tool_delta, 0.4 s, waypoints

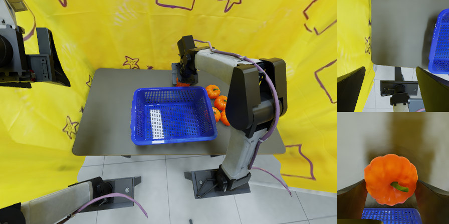R 99 522 417, -4 90 44, 100 1 7, 75. L -286 247 193, -6 86 50, 99 1 10, 87. Camera 564, 4 90 43, 100 -5 0

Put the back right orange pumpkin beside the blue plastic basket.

R490501513499496497512 L500500500500500500500
